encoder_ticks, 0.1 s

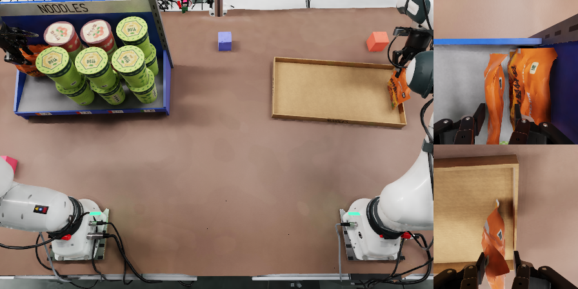R joints -4 53 -22 -67 8 82 -17, 551 -731 97, -58 5 -81, -12 -99 2, 40. L joints -9 16 31 -114 -14 131 -61, 579 744 189, 9 -1 -100, 100 2 9, 42. Camera -91 13 1034, 35 1 -94, 0 -100 -1
2006,2648,1803,1285,2135,2984,1854,40,1940,2233,2405,756,1884,3540,1354,42

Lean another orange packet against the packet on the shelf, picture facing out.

2020,2606,1801,1222,2129,3008,1848,40,1924,2117,2423,651,1922,3608,1341,42
